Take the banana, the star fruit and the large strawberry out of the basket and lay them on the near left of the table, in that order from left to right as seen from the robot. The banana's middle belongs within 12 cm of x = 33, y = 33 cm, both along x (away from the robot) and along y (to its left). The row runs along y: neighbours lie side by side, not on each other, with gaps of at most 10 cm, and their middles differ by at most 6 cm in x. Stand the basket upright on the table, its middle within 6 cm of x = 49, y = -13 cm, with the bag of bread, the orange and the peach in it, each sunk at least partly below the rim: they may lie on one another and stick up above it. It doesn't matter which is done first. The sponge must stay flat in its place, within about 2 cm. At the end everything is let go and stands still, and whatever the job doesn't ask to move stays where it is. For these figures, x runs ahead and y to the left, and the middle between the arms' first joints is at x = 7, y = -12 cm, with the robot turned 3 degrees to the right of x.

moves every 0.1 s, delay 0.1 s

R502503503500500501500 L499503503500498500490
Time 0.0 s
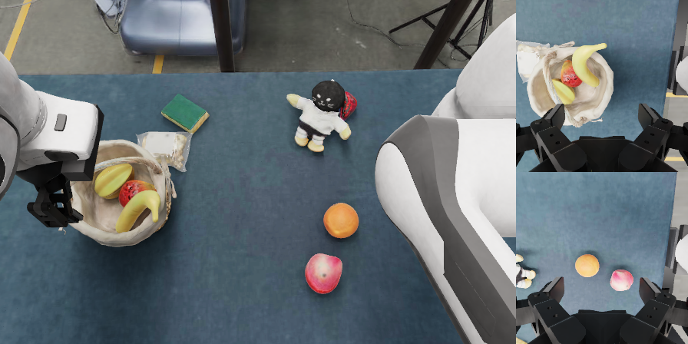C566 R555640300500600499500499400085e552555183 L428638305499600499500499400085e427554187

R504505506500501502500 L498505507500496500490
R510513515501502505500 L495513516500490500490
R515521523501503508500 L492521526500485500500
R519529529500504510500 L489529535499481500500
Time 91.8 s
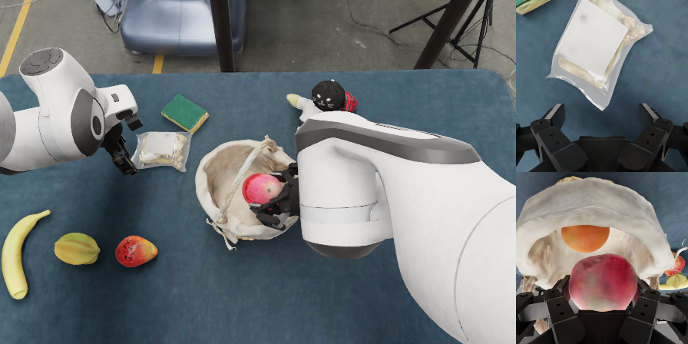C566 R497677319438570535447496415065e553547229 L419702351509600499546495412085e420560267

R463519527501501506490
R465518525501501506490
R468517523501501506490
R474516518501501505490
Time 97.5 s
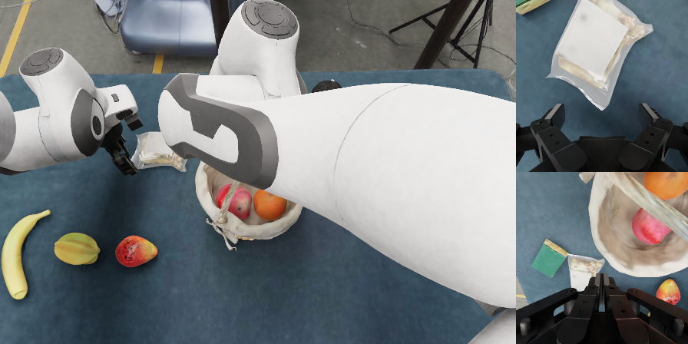C566 R472666345470595508505510401002e538553246 L419702351509600499546495412085e420560267

R458579540499475487499
R468569531499477489499
R476560524499479490499
R485542519500483492499
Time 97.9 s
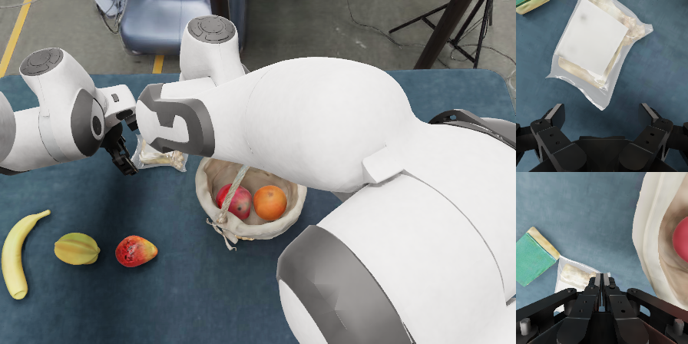C566 R462690353480598498529504404002e525567266 L419702351509600499546495412085e420560267

R490527515501487493499
R493512512502492495499
R495502509502495496499
R496497507502497497499
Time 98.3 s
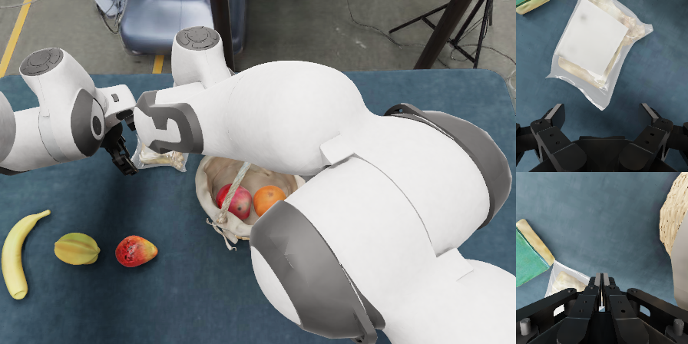C566 R460700356484599494540501408002e521575273 L419702351509600499546495412085e420560267

R497497506503498497499
R497498506503498497499
R498499506503498497499
R498499506503498497499
R498499506503498497499
R498499506503499497499
R498499506503499497499
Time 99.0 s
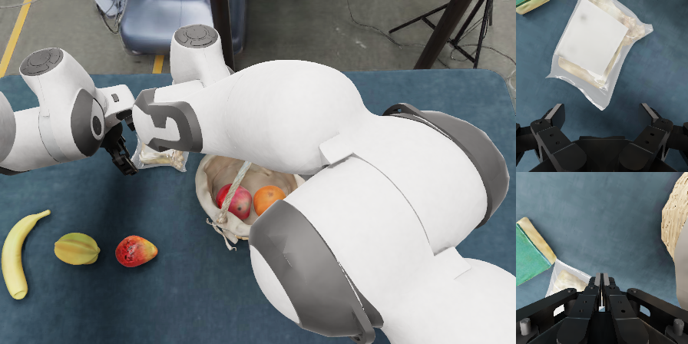C566 R459699356484599494541501409002e521576273 L419702351509600499546495412085e420560267

R497499505502499498499
R498499504502500498499
R498500504502500498499
R498500504502500498499
R498500504502500498499
R498500504502500498499
R498500504502500498499
